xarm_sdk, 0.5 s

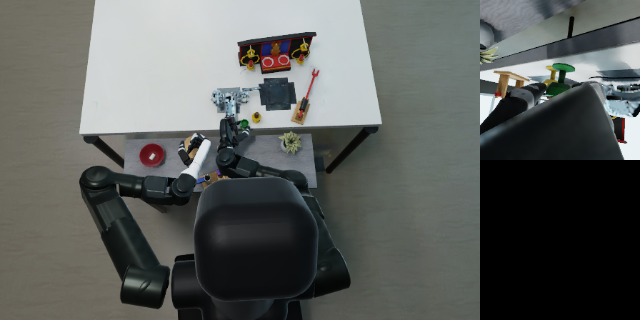R 537 -62 40, 57 -61 -55, 66 74 -13, 30, tips -31 59 207, -23 105 201, -28 70 135, -50 80 129, -71 91 124. L 448 136 141, 82 30 -49, 29 -95 -11, 34, tips 11 56 214, 6 110 210, 19 64 148, 41 72 143, 64 83 142. Camera 33 -11 1188, 30 -2 -95, -6 -100 0
right.set_servo_cartesian([536.9, -61.7, 40.4, -166.3, 55.2, 149.8])
right.set_gripper_position(270)
right.move_thumb(-30.6, 58.5, 206.8)
right.move_index(-23.1, 105.1, 200.5)
right.move_middle(-28.0, 69.8, 135.4)
right.move_ring(-49.6, 79.5, 128.7)
right.move_little(-70.9, 91.3, 124.5)
left.set_servo_cartesian([447.5, 136.3, 141.1, -167.4, -60.1, 5.9])
left.set_gripper_position(303)
left.move_thumb(11.4, 56.0, 214.2)
left.move_index(6.3, 110.1, 209.6)
left.move_middle(19.1, 63.7, 148.1)
left.move_ring(41.4, 71.6, 143.5)
left.move_little(63.9, 83.1, 141.9)

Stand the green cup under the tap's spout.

right.set_servo_cartesian([541.8, -51.8, 29.3, -166.9, 55.0, 149.5])
right.set_gripper_position(0)
right.move_thumb(-30.6, 58.4, 206.9)
left.set_gripper_position(335)
left.move_thumb(11.5, 56.6, 214.2)
left.move_index(6.3, 109.6, 209.6)
